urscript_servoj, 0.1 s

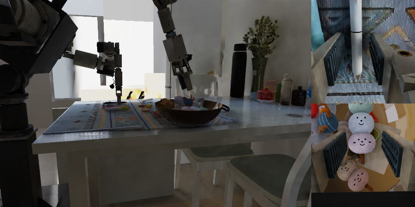R joints 47 83 135 52 -61 50 31, 548 -259 149, 34 3 -94, 9 -100 0, 36. L joints -21 85 -8 -99 -79 99 88, 320 206 17, -1 0 -100, 0 100 0, 25. Camera 273 -960 214, 22 96 -17, 98 -22 0
servoj([0.8237, 1.4400, 2.3513, 0.8999, -1.0662, 0.8671, 0.5439]) # right
rq_move(132) # right
servoj([-0.3744, 1.4823, -0.1466, -1.7278, -1.3709, 1.7274, 1.5310]) # left
rq_move(169) # left

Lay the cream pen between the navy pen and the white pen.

rq_move(134) # right
servoj([-0.3983, 1.4882, -0.1674, -1.7295, -1.3983, 1.7484, 1.5226]) # left
rq_move(166) # left
